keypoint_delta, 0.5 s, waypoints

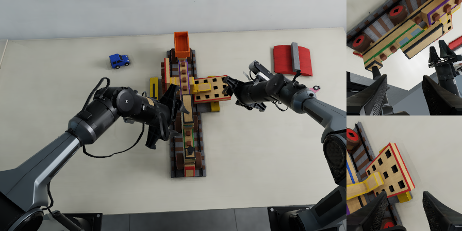R 194 748 431, -35 85 40, 78 50 -37, 58. L 13 621 280, 58 80 16, 39 -45 80, 57. Camera 827, 0 90 43, 100 0 0

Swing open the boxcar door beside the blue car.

R499498500496500499504504496 L508479554484512510417522571
